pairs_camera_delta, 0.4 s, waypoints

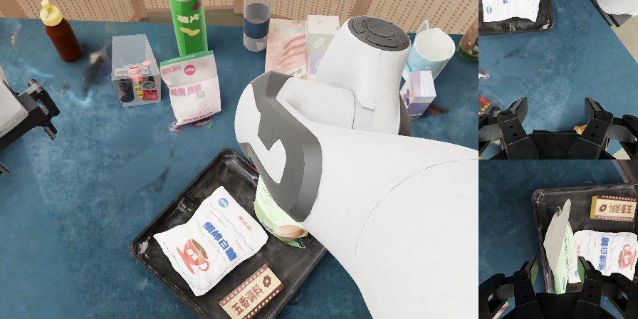R 98 37 747, -15 53 84, -70 54 -47, 50. L -305 -15 633, -1 42 91, -71 63 -30, 70. Camera 853, 0 -41 -91

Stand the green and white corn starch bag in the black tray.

R: position x=+9 y=-30 z=-50 rotation rx=-0.5 ry=+0.1 rz=+0.1 grip=-1 | L: position x=+0 y=+0 z=+0 grip=-1
